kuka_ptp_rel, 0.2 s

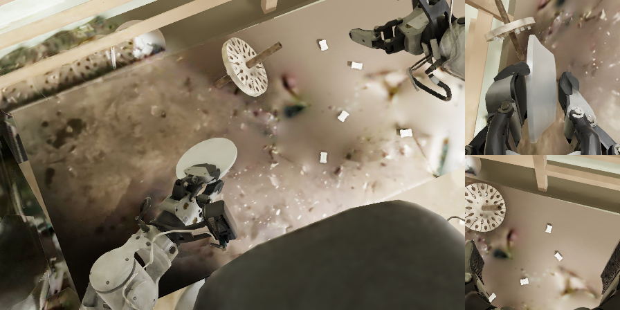R joints -87 -38 110 -125 -28 4 68, 452 -339 259, 77 24 -59, 27 -96 -4, 120. L joints 96 -60 -62 -119 127 -29 4, 325 9 104, 49 -80 -35, -69 -11 -71, 28. Camera 193 21 981, 17 -7 -98, -37 -93 0

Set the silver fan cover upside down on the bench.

L: PTP_REL {A1 -6.18, A2 -1.84, A3 9.69, A4 2.57, A5 12.81, A6 1.31, A7 -1.74}
L: GRIP(0.0)
